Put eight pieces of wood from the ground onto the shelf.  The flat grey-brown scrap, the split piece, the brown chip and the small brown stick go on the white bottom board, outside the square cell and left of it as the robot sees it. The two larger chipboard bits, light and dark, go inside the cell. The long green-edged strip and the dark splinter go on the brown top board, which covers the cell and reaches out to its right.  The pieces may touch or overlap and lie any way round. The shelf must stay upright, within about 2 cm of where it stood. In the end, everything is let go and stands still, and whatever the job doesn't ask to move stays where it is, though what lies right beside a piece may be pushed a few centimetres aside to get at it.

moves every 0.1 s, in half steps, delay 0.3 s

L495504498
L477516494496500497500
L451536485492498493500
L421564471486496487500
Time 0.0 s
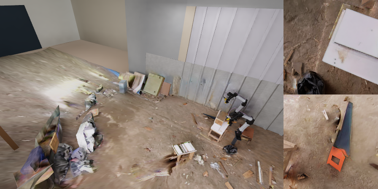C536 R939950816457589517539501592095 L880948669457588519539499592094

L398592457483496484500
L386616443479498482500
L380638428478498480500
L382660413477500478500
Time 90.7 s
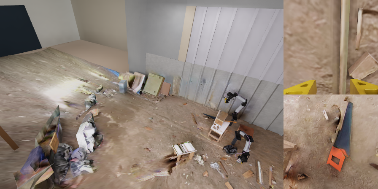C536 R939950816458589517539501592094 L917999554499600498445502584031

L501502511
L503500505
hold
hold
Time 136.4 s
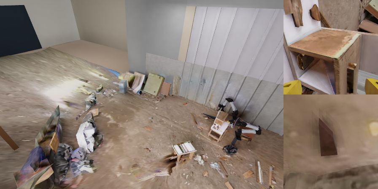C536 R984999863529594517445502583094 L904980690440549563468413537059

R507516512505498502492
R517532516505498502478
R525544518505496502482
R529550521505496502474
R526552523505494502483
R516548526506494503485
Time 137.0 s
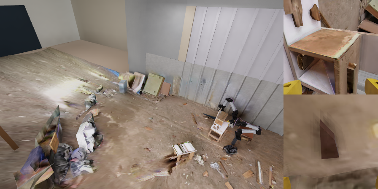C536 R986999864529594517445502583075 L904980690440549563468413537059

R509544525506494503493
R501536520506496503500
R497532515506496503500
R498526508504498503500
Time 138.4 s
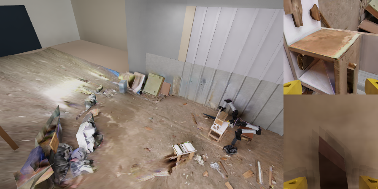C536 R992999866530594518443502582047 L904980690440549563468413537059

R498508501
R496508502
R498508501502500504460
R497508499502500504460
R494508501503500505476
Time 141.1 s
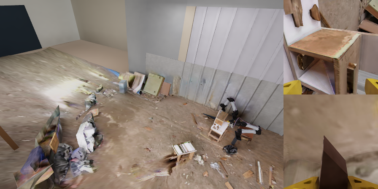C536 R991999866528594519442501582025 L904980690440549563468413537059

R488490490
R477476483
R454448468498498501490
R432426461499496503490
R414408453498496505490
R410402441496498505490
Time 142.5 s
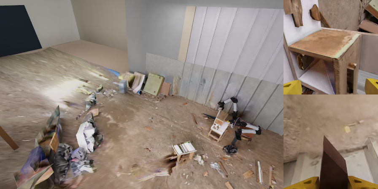C536 R963999848522595521435499576025 L904980690440549563468413537059

R464396393490504498490
R469394390490504498490
R471394389490504498490
R472394391490504498490
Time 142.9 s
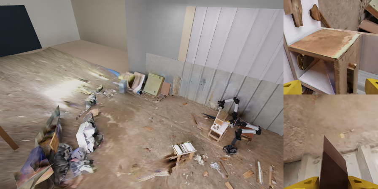C536 R951999836519596520433498574025 L904980690440549563468413537059

R473394390490506498490
R475394389490506498490
R477394388494506506490
R478394390496506514490
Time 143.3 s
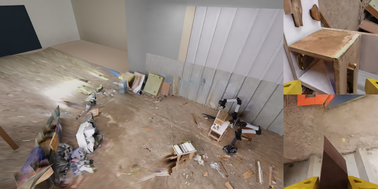C536 R943999821516597518430498571025 L904980690440549563468413537059

R483416405498506517490
R484436423498508522490
R482456437498508522490
R475462441500506525490
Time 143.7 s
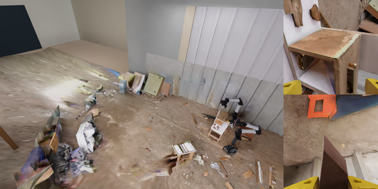C536 R937986804510598518428494569025 L904980690440549563468413537059

R460464433497504524490
R449466425493504522490
R442470420491504521490
R455484440491504514490
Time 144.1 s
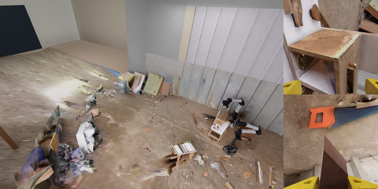C536 R935979794500598518429487569025 L904980690440549563468413537059

R456500438489504506490
R450504431488504504490
R443504426489502506490
R449514430489502501490
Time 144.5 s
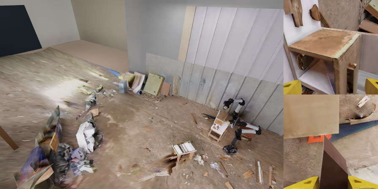C536 R929974783491598516429482568025 L904980690440549563468413537059

R455524440492504498490
R464538458494504489490
R472546472496504484490
R480542483499504485490
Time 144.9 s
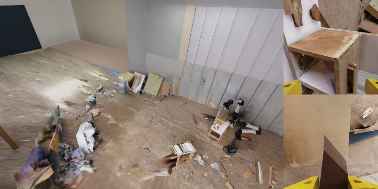C536 R924975774491599512428485568025 L904980690440549563468413537059

R484532486498504488490
R487518489499502494490
R487508489
R487504489497502499514
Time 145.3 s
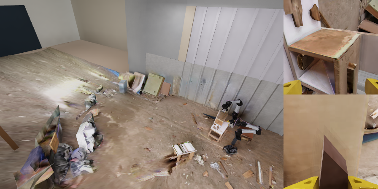C536 R922982771500599511427492568025 L904980690440549563468413537059

R487504489497502499513
R488504490497502499512
R490506489
R491506491
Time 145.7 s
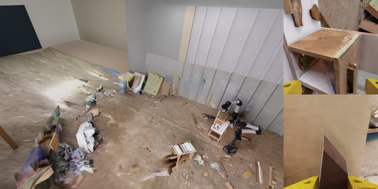C536 R921983771502599511427493568031 L904980690440549563468413537059

R494504492
R496492493500500504500
R498482496500500509500
R500462500498500517500
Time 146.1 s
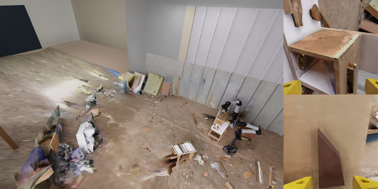C536 R920984770503599511428494569036 L904980690440549563468413537059

R501444502498500526500
R517420502496500536508
R529404503497500545508
R547400502496500548515
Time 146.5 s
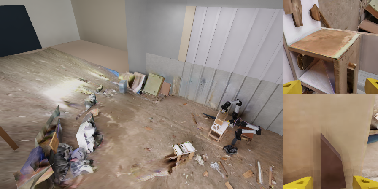C536 R920983769501599510428494569036 L904980690440549563468413537059

R561408504497500545511
R544444506498500530506
R520474508502502517500
R504502507503502505500
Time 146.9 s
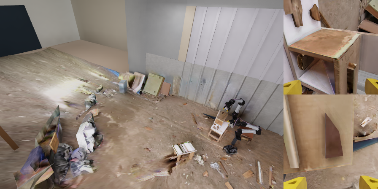C536 R926968769480598507430481569051 L904980690440549563468413537059

R496512505
R496510505
R494506506
R493502504
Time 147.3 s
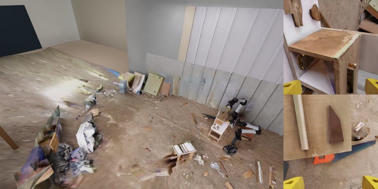C536 R931962769472596505432477570054 L904980690440549563468413537059

R493498504
R495498503
hold
hold
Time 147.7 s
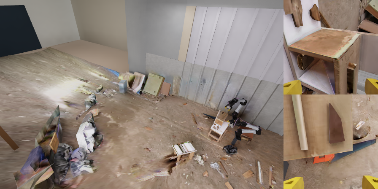C536 R931963769472596506432476570054 L904980690440549563468413537059

hold
R503496501
R503496501
R503496501
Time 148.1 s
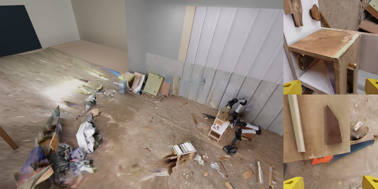C536 R930963769471596506433475570054 L904980690440549563468413537059

R503496501
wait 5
R513486500500500504506
R524474499499500512506
R522474499499500512500
R516486501499500507500
R505502502
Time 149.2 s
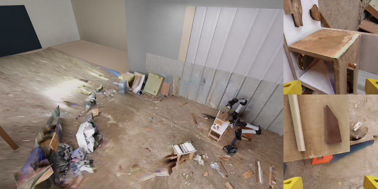C536 R930962770470595506433474570058 L904980690440549563468413537059

R497512499
R497514499502502495500
R497514499502502495500
R497512499502502495500
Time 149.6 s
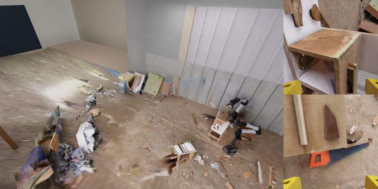C536 R933958770463593505434470570059 L904980690440549563468413537059

R497510499
R499506498
hold
hold
hold
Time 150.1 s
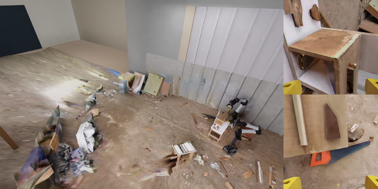C536 R933960770466594506434471570059 L904980690440549563468413537059

hold
hold
hold
hold
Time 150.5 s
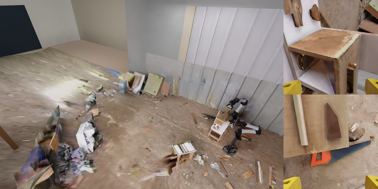C536 R933960769466594506434472570059 L904980690440549563468413537059

hold
hold
hold
hold
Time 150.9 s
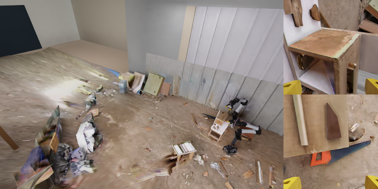C536 R933960769466594506434472570059 L904980690440549563468413537059

hold
hold
hold
hold
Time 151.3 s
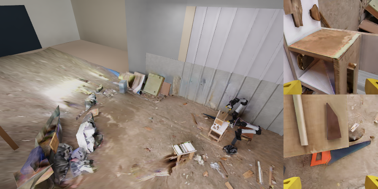C536 R933960769466594506434472570059 L904980690440549563468413537059

done
